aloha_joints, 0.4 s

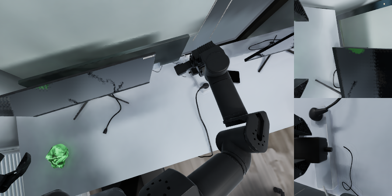R joints -23 -67 21 -77 39 -6 82, 435 -609 111, 3 -31 -95, 100 10 0, 48. L joints 54 7 46 -159 23 47 -35, 271 336 197, 80 -21 -56, -25 -97 1, 108. Camera 198 -231 871, 20 -7 -98, -28 -96 1
[0.949, 0.115, 0.803, -2.779, 0.409, 0.824, -0.610, 1.00, -0.404, -1.163, 0.369, -1.339, 0.687, -0.113, 1.437, 0.44]

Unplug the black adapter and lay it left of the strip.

[0.949, 0.115, 0.803, -2.779, 0.409, 0.824, -0.610, 1.00, -0.023, -1.261, 0.145, -1.738, 0.408, 0.169, 1.450, 0.05]
